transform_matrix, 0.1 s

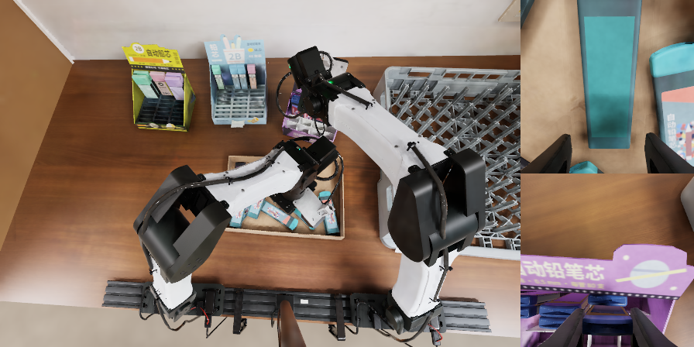R 481 -86 148, 59 -19 -78, -30 -95 1, 30. L 254 -11 34, 2 -1 -100, -73 68 -2, 44. Camera 40 10 750, 37 9 -93, 5 -100 -7
right matrix: 0.748 -0.301 0.592 0.481 -0.232 -0.954 -0.192 -0.086 0.622 0.006 -0.783 0.148; gripper: 0.030
left matrix: -0.681 -0.732 0.017 0.254 -0.733 0.681 -0.009 -0.011 -0.005 -0.019 -1.000 0.034; gripper: 0.044

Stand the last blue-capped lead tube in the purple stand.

right matrix: 0.755 -0.301 0.583 0.481 -0.227 -0.953 -0.199 -0.085 0.615 0.018 -0.788 0.143; gripper: 0.020
left matrix: -0.682 -0.731 0.015 0.258 -0.731 0.682 0.003 -0.009 -0.012 -0.009 -1.000 0.028; gripper: 0.043
